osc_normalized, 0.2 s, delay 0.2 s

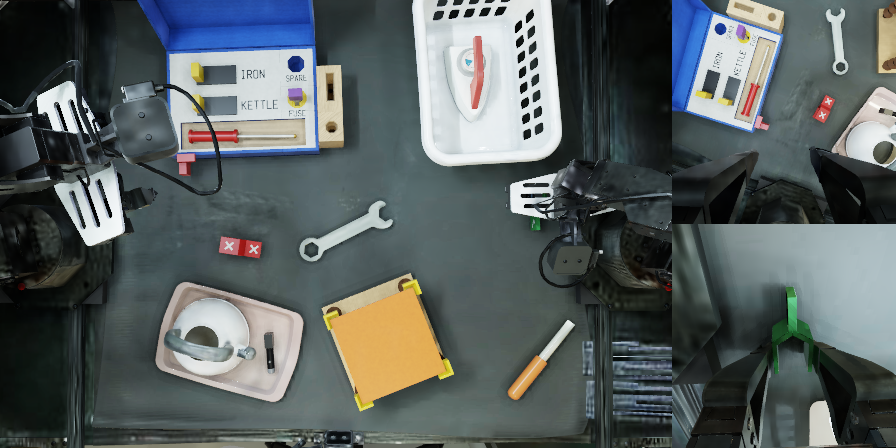R 75 -319 17, -2 1 -100, -1 100 1, 31. L 83 223 281, 9 -24 -97, -94 -34 0, 44. Camera 0 -2 857, 4 1 -100, 0 -100 -1

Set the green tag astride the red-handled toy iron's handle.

[0.000, -0.007, 0.081, 0.000, 0.000, 0.000, 1.00, 0.010, -0.093, 0.045, -0.028, 0.003, -0.150, -0.44]
